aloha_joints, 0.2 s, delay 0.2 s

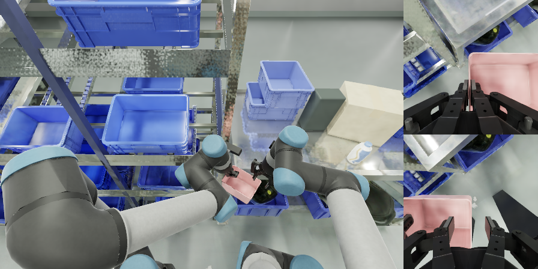R joints -196 -117 132 -104 -84 21, 319 -177 218, 3 10 -99, -60 -79 -10, 45. L joints -234 -93 130 -146 -89 -19, 383 -49 170, 20 -26 -95, -59 -80 9, 3. Camera -74 65 946, 66 0 -75, 0 -100 0
[-4.091, -1.621, 2.267, -2.547, -1.561, -0.327, 0.04, -3.425, -2.049, 2.297, -1.823, -1.466, 0.360, 0.53]

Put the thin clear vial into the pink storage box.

[-4.091, -1.621, 2.267, -2.547, -1.561, -0.327, 0.00, -3.438, -1.932, 2.226, -1.920, -1.537, 0.409, 0.53]
